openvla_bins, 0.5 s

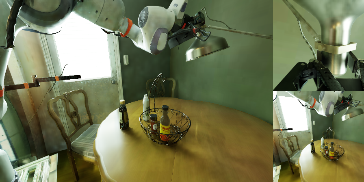R 323 -345 582, 88 -18 44, -45 3 89, 48. Camera 469, -5 -96 -27

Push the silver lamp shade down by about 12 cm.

119 124 121 129 126 136 255
